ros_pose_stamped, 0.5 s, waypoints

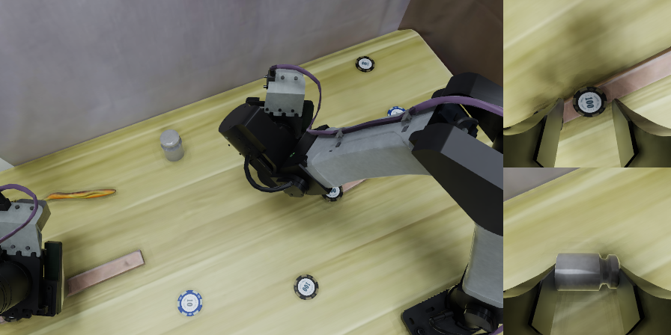R 408 -128 29, 77 -41 -48, -47 -88 1, 58. L 292 324 36, 42 -23 -88, -48 -88 0, 53. Camera 56 80 702, 40 -18 -90, -41 -91 0
right_pose: {position: {x: 0.4076, y: -0.1281, z: 0.0288}, orientation: {x: 0.836, y: -0.206, z: 0.493, w: 0.126}}
right_gripper: {position: 0.0583}
left_pose: {position: {x: 0.2919, y: 0.3236, z: 0.0357}, orientation: {x: 0.939, y: -0.240, z: 0.239, w: 0.060}}
left_gripper: {position: 0.0532}

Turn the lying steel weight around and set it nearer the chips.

right_pose: {position: {x: 0.4077, y: -0.1289, z: 0.0220}, orientation: {x: 0.836, y: -0.207, z: 0.491, w: 0.127}}
right_gripper: {position: 0.0444}
left_pose: {position: {x: 0.2875, y: 0.3223, z: 0.0281}, orientation: {x: 0.937, y: -0.244, z: 0.241, w: 0.065}}
left_gripper: {position: 0.0520}
